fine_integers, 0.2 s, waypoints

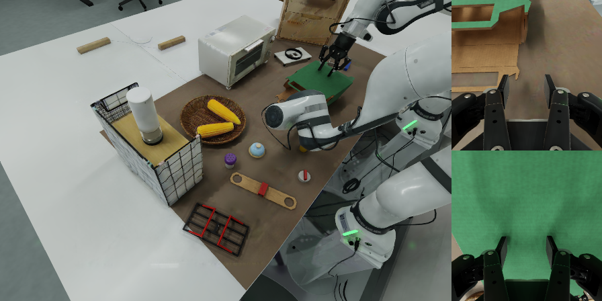R 477 -28 135, 5 33 -94, -99 13 0, 51. L 394 213 66, -9 -84 -54, -99 13 -3, 44. Camera 241 956 716, 35 -45 -82, -73 -68 6
47654,-2807,13477,-18921,21499,3231,5076,39388,21302,6559,14807,-17217,8474,4381

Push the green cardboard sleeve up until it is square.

46713,-2779,12780,-18881,21471,3428,5040,39776,21634,6749,14912,-16899,8282,4418
